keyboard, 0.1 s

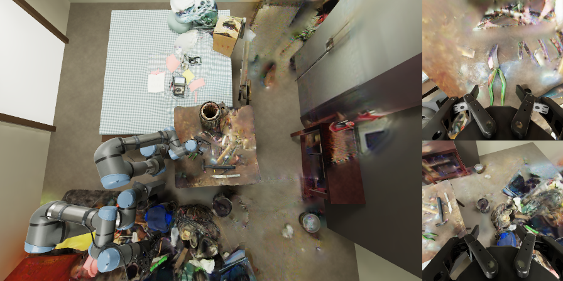R -278 959 -435, 45 87 -19, -36 -2 -93, 87. L -131 1328 123, -1 100 0, 85 1 -53, 88. Camera 1391, 0 99 15, 100 0 0

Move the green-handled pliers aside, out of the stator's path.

L> f5 s1 x1
